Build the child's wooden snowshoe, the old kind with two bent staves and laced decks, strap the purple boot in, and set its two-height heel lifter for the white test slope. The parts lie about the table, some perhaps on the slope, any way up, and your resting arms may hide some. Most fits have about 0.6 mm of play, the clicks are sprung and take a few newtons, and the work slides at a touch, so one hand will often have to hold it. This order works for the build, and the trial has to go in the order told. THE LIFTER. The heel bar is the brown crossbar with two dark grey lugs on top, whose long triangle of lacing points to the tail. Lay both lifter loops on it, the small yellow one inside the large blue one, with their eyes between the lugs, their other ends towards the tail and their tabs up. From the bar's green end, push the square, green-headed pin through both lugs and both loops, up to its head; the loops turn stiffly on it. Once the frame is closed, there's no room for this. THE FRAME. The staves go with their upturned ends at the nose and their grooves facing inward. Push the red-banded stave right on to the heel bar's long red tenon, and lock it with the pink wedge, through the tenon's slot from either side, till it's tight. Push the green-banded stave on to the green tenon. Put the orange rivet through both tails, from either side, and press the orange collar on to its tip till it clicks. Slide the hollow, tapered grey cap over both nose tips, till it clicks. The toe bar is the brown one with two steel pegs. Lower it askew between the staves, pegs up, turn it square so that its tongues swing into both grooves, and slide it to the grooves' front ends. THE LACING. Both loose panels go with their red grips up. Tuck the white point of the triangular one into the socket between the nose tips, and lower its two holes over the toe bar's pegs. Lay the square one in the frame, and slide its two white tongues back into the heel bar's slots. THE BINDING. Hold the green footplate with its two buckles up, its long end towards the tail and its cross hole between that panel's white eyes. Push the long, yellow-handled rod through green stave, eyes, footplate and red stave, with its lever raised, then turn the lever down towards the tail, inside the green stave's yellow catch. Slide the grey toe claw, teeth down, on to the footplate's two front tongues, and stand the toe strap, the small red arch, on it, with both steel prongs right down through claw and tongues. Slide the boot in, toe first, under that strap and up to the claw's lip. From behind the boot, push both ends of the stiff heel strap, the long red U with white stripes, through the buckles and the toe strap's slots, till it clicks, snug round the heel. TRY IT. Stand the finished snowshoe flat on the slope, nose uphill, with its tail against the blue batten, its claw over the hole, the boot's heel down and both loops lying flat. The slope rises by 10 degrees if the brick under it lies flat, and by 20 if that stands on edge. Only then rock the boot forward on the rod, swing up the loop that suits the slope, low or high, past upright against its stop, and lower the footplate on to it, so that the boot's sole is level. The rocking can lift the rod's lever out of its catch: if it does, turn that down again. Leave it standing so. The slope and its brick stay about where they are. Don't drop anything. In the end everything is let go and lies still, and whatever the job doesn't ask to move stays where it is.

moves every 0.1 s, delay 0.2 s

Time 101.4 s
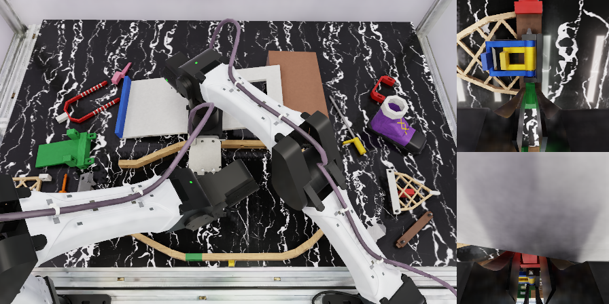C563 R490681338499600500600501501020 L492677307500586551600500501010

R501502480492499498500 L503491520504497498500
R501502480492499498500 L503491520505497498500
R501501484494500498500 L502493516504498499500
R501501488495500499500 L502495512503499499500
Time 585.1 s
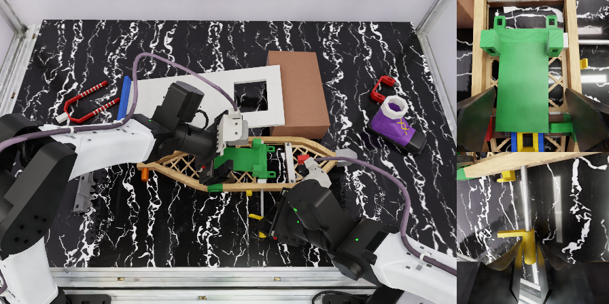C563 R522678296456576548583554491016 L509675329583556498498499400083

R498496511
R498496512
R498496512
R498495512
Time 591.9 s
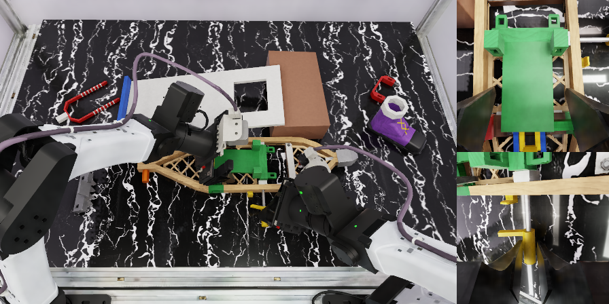C563 R523678302454574549584554497015 L509675329583556498498499400083

R501501499
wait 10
R501499502501501500500
R500498505502501500500
R500496508504502500500
R500494512505502501500
R500494514506503501500
R500493517506503501500
R500493519506503501500
R500493520506503501500
R500492522506503501500
R501490524507503501500
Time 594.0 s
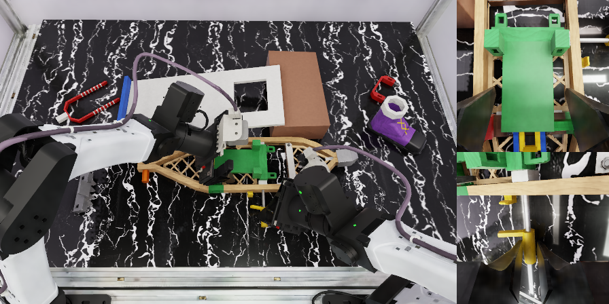C563 R523679302454575548584555496015 L509675329583556498498499400083

R501490526508503500500
R501490527509503499500
R502490529509503499500
R502490531510504498500
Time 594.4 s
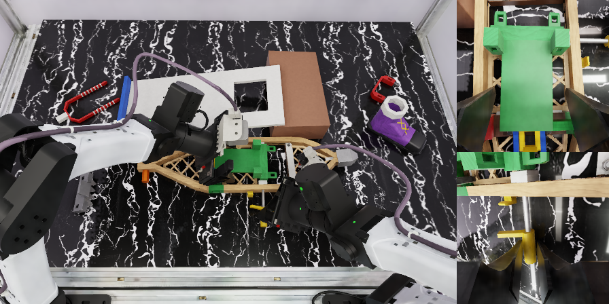C563 R523679302452575545583556495015 L509675329583556498498499400083

R502490532510504498500
R502489534511504498500
R503488536512504498500
R502487538513505499500
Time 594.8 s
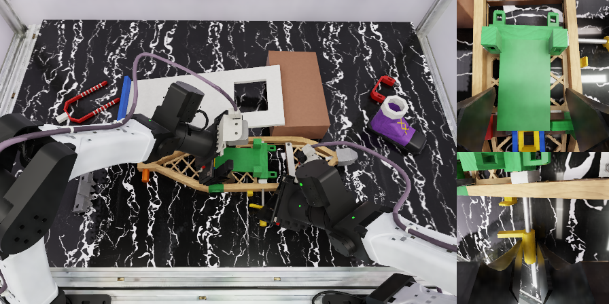C563 R523679302451576543583556495015 L509675329583556498498499400083

R502486538514505498500
R503486538515506498500
R503486537516506498500
R503486538516507498500
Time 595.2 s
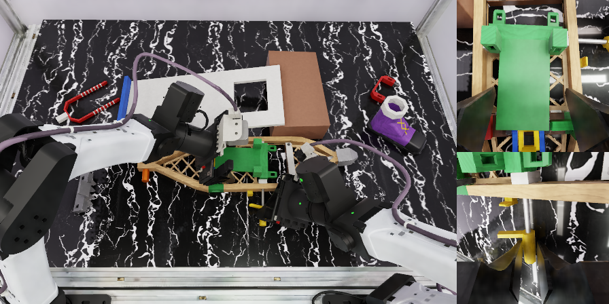C563 R522679303450576541582557495015 L509675329583556498498499400083

R503487537516507498500
R503487537515507498500
R503487537516507498500
R503486537516507498500
R504485527515506498500
R505484517515506498500
R507486510513506497500
R508486505512506497500
R504486507510506499500
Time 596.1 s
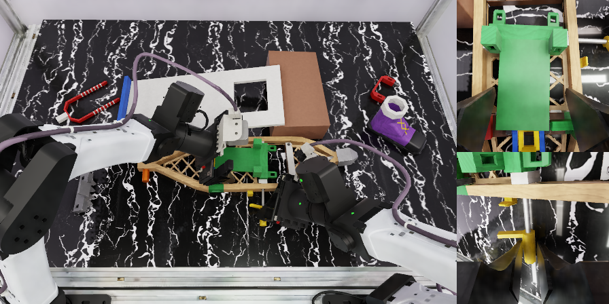C563 R524679302452576543583555495015 L509675329583556498498499400083

R500487511509504501500
R497486516510504502500
R496485519511504503500
R496485521511504503500
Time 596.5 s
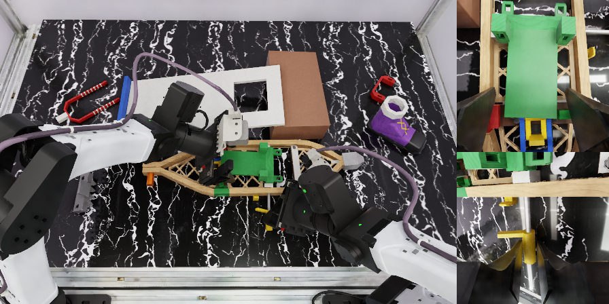C563 R526679300455577545585553494015 L509675329583556498498499400083

R496485522511504503500
R495485524511504503500
R495485526511503503500
R495485527511503503500
R495484529511503503500
R495484531511503503500
R495484532511503503500
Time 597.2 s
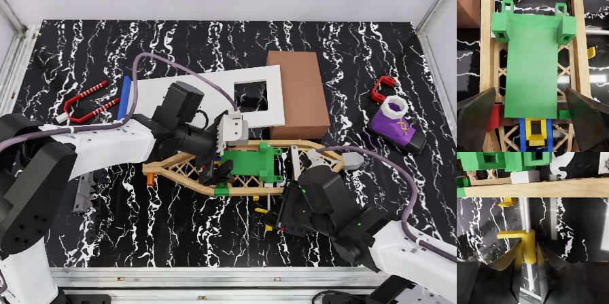C563 R526679300455577545585553494015 L509675329583556498498499400083

R495483533512503502500
R495481535513503502500
R495481534514503502500
R496482533514503502500
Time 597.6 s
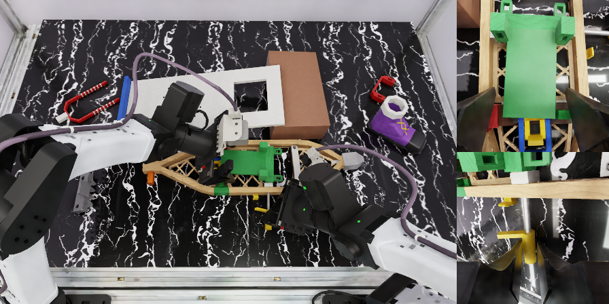C563 R525679301454577543584554493015 L509675329583556498498499400083

R497483532514504501500
R497484531514504501500
R497484531514504501500
R497484531514504501500
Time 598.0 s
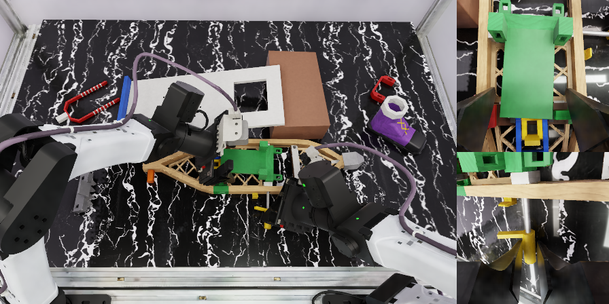C563 R525679301454578543584554493015 L509675329583556498498499400083

R497484531514504501500
R497484531514504501500
R498486525512503501500
R499488520511503500500
R499489516510502500500
R499489516510502500500
R500490513510502500500
R501491510509502500500
R501492508508502500500
R501493506507501500500
R500494505506501500500
R499494504506501500500
R499494506506501500500
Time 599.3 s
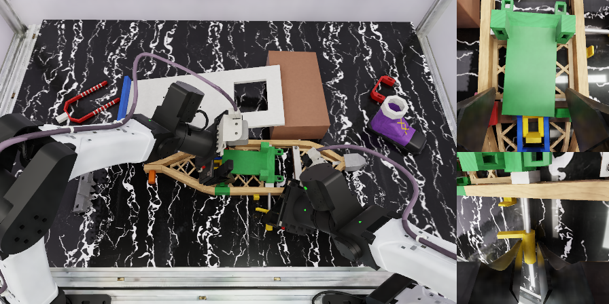C563 R526679300454577544584553494015 L509675329583556498498499400083

R498494507506501500500
R498494507506500501500
R498494508506500501500
R498494507506500501500
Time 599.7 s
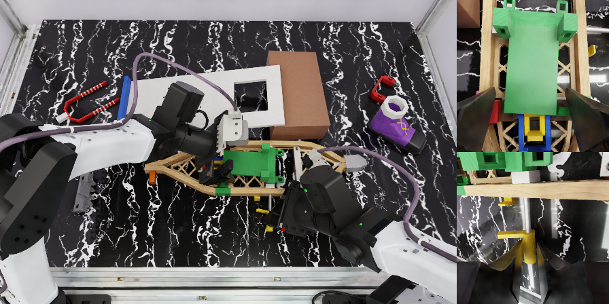C563 R526679300455577544585553494015 L509675329583556498498499400083

R498494507505500501500
R498495507505500501500
R498495507504500501500
R498495507504500501500
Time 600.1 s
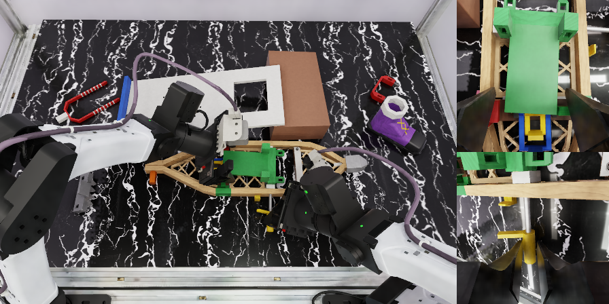C563 R526679299455577545585553494015 L509675329583556498498499400083

R498495507504500501500
R498495507504500501500
R498495507504500501500
R498495506503500501500
R498495506503501501500
R498495506503501501500 L505499500500501499489
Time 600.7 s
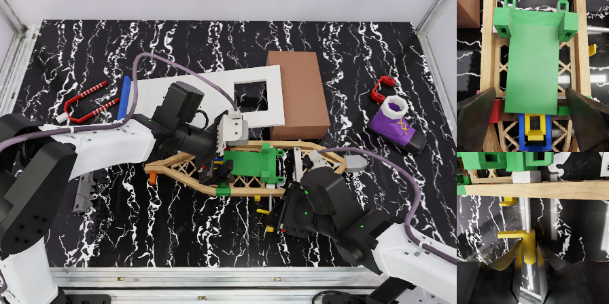C563 R526679299455577545585553495015 L509675329583556498498499400083

R498495506503501501500 L509499500501502498489
R498495506 L512499500502503497492
R497495505 L514498501503503497500
R497496504 L516496501504503497500
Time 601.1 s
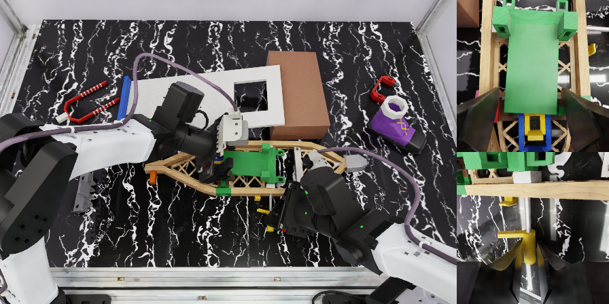C563 R526679300455577546585552495015 L509676329583555497498499400072

R497496504 L517495501504503497500
R497496504 L518494503504503496500
R497496504 L519492505505503495500
R497496503 L517491506505502496500
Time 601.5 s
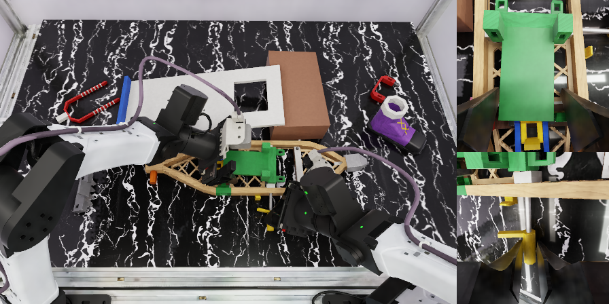C563 R526679300456576547585552496015 L511677328583555496495499400072

R497497502 L514490505504502496500
R497497502 L512489505504502496500
R497497502 L511490506504501496500
R498497501 L511490505503501497500
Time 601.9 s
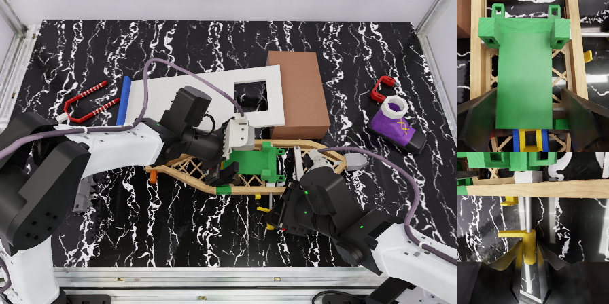C563 R526679301456576548585552496015 L512677328584554495494500400072

R498498501 L510491505503501497500
R497498500 L509492504503501497500
R497498500 L506495502
R497498500 L502499500
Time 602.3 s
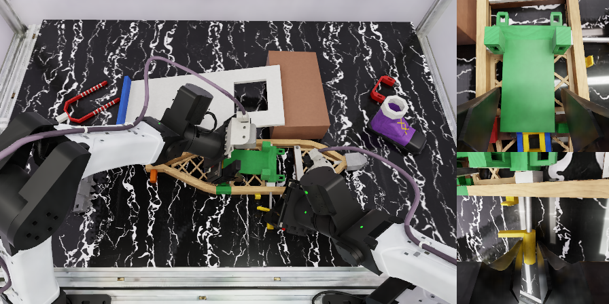C563 R526679301456576548585552496015 L514675330585552496494503400072

R498498500
R498498500
R498498500
R499498500
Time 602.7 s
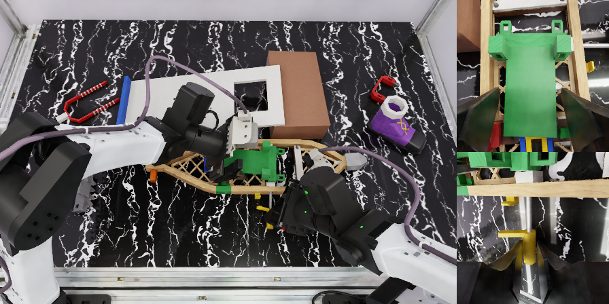C563 R526679301456576548585553495015 L515675330586551497493504400072

R499498500
R499498500
R498498500
R498499500
R498498500
R499499500
hold
hold
R498499500
R498499500
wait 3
L500501499499500501472
L500501499499500501472
L500501499499500501481
L500501499499500501487
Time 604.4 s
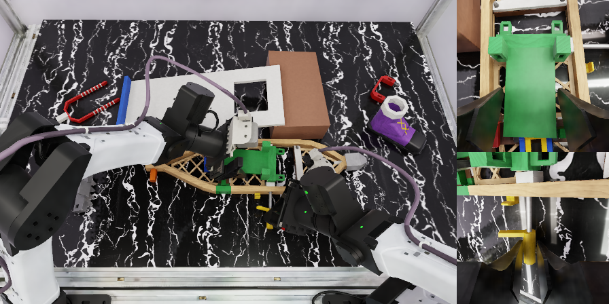C563 R526679301455576548585553495015 L515675330586551497494504400058

L500501499499500501487
L500501499499500501487
hold
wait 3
R501498500499500499514
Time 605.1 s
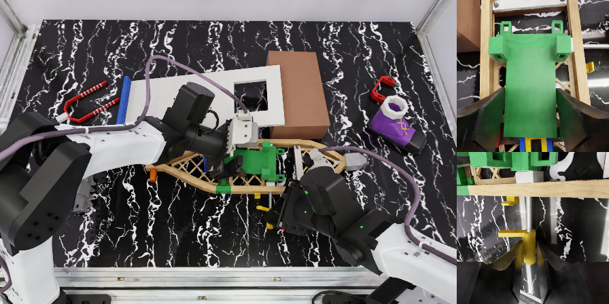C563 R526679301455576548585553495015 L515675330586552496494504400058

R502498499498500497511
R502499498498500497508
R505504494497500497500
R507500492497499497500
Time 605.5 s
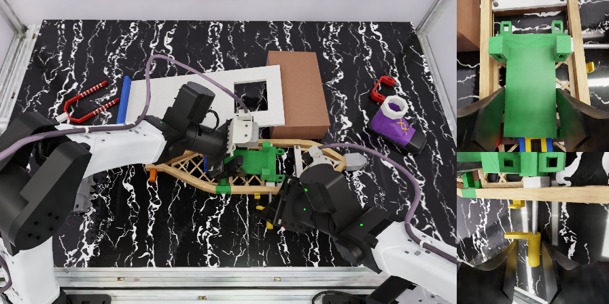C563 R525677302455575548585553496027 L515675330585552496494503400058

R510496489496499497500
R511495489491495498500
R511496490485491498500
R510500491480487499500
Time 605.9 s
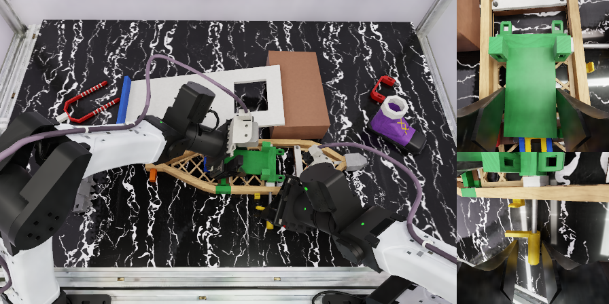C563 R526675302455576548585553496026 L515675330585552496493503400058

R511509484475484497500
R514518473471481496500
R514518468469480496500
R513514468469480497500
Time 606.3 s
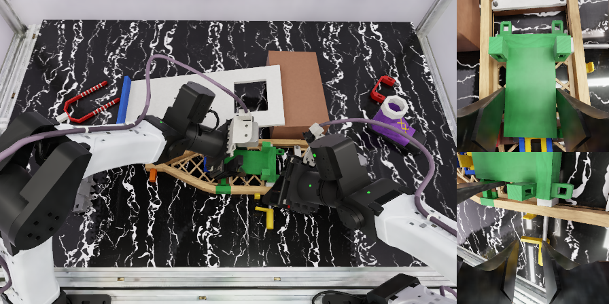C563 R526671308449579535583555497026 L515675330585552496493503400058

R512511468469481498500
R512509466474485499500
R511508464479489499500
R511506462484493498500
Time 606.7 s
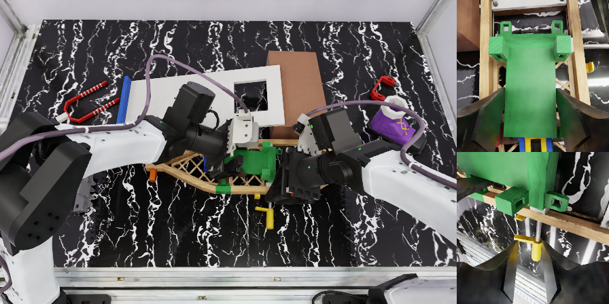C563 R527673309446583513584554499026 L515675330585552496493503400058

R509505466486495498500
R508505470488497498500
R508504472488498498500
R507504475489498498500
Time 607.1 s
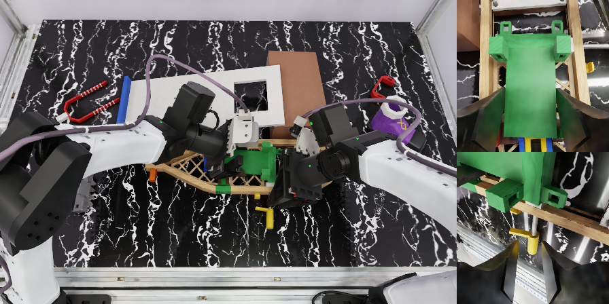C563 R528673307446584507584554500026 L515675330585552496493503400058

R507504478490499498500
R506504482492500498500
R505504487494500498500
R504504490496500498500
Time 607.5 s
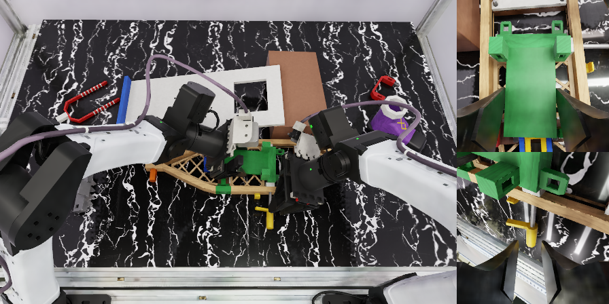C563 R529673302446584501584554499026 L515675330585552496493503400058

R503504493
R502503496
R501502499
hold
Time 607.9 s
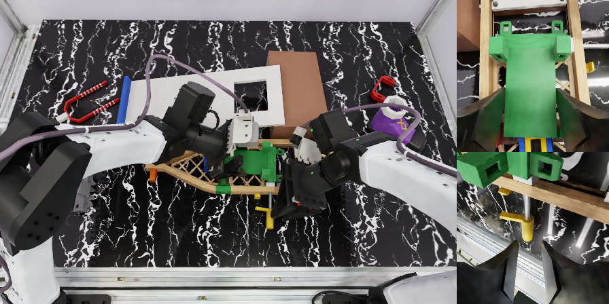C563 R530674300447585497585553497026 L515675330585552496493503400058

hold
R500500502
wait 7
L499500500500498501490
L498499500500496501490
L497499500500494502490
L496499500500493504490
L497499500500494504490
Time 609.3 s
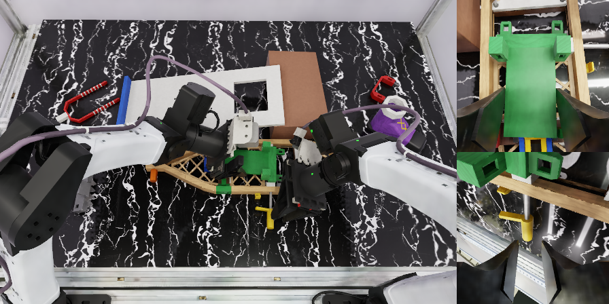C563 R530674300447585497585553497026 L515675330586551497495504400058

L497499501500495503490
L496499502501496503490
L496499502501497503490
L496499502501497503490
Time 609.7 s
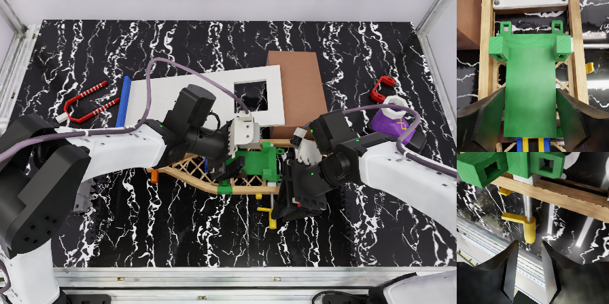C563 R530674300447585497585552497026 L515675329585552499497503400058

L496499502501497503490
L496499502501497503490
L496499502501497503490
L497499502499497503490
L498499503498497503490
L498499503498497503490
L498499503498497503490
L498499503498497503490
L498499503498497503490
L498499503498497503490
L498499503498497503490
L498499503498497503490
L498499503498497503490
L498498503498497503490
L497497503498496503490
L497497503498496503490
L496496503498496503490
L496496502498496503490
L496496503498496503490
L496496502498496503490
L496496502498496503490
L496496502498496503490
L496496503499496503490
L496496503499497503490
L496496503499497503490
L496495502499496503490
L495495502500496503490
L495494502500496503490
L494493502501496502490
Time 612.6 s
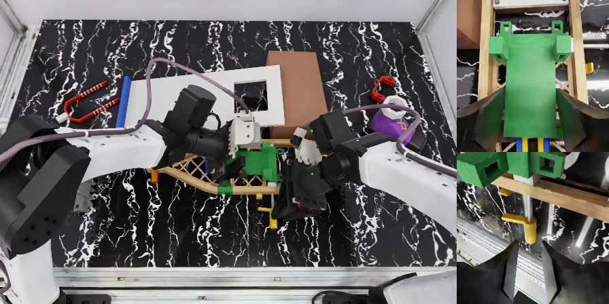C563 R530674300448585497585552497026 L515675329585553500498502400058

L495493502501496502490
L495493502501497502490
L495493502501497502490
L495493502502498502490
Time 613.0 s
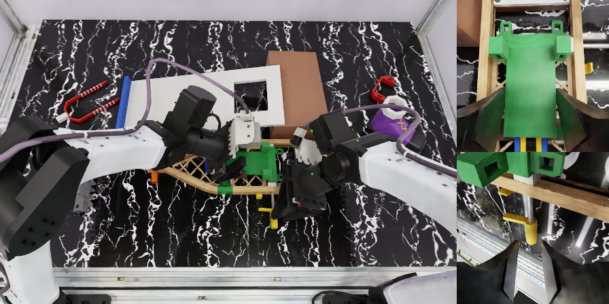C563 R530674300448585497585552497026 L515675329585553501500502400058

L495493502502498502490
L496493503
L496494503
L497495503
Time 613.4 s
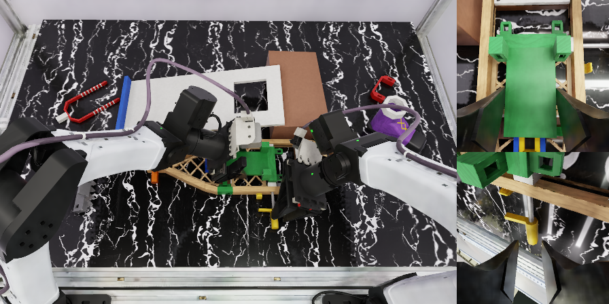C563 R530674300448585497585552497026 L515675329584555502501502400058

L499495504
L499496504
L500496504
L500496503
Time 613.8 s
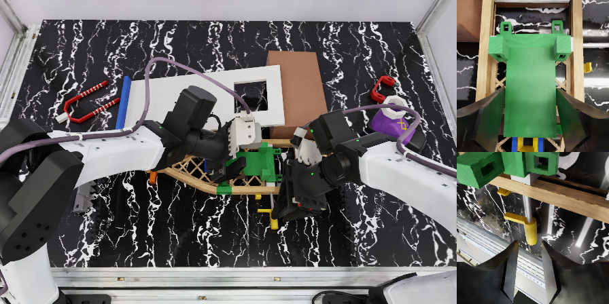C563 R530674300448585497585552497026 L514674329583556503502502400058

L501496502
L501496502
L502496502
L502496501
L502496501
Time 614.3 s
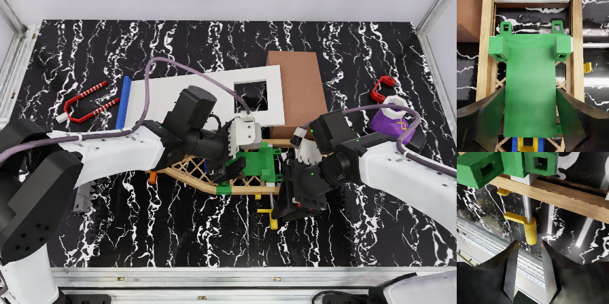C563 R530674300448585497585552497026 L514674329583556503502502400058

L502497501
L502497501
L502497501
L502497501
